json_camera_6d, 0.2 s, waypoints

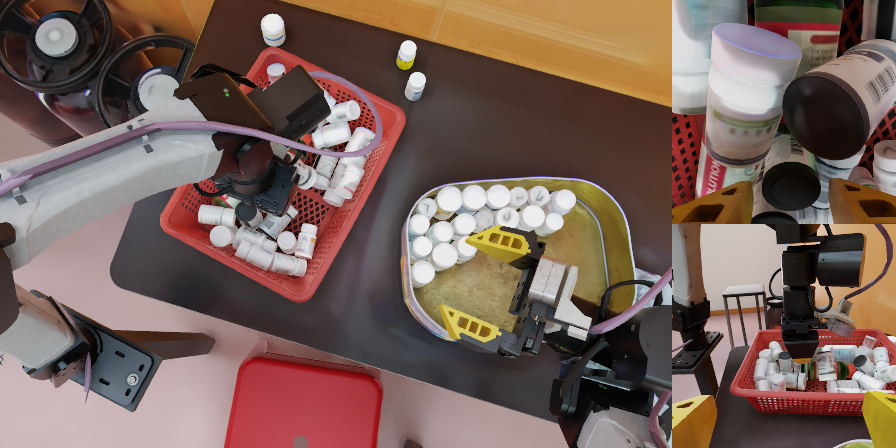R 136 56 573, -92 -39 8, 40 -89 21, 74. L -99 -44 723, 0 20 98, 92 39 -8, 38. Camera 768, 1 -21 -98
{"right": {"position": [0.136, 0.056, 0.573], "rotation": [0.016, -0.224, -0.975, 0.399, -0.892, 0.211], "gripper": 0.074}, "left": {"position": [-0.099, -0.044, 0.723], "rotation": [0.395, -0.900, 0.185, 0.919, 0.387, -0.076], "gripper": 0.038}}

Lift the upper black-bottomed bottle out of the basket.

{"right": {"position": [0.136, 0.056, 0.572], "rotation": [0.016, -0.223, -0.975, 0.399, -0.892, 0.211], "gripper": 0.074}, "left": {"position": [-0.099, -0.042, 0.731], "rotation": [0.394, -0.895, 0.208, 0.919, 0.389, -0.068], "gripper": 0.038}}
